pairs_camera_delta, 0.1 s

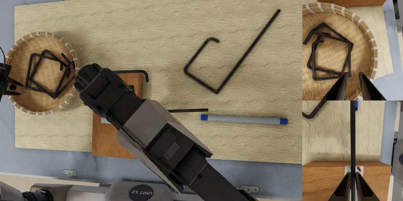R -52 34 648, 15 18 97, 0 98 -19, 8. L -420 -36 710, 18 15 97, -25 96 -10, 20. Camera 736, -22 1 -98

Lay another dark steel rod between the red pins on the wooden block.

R: position x=-23 y=+12 z=+16 rotation rx=+0.5 ry=-0.1 rz=+3.6 grip=-8 | L: grip=+1
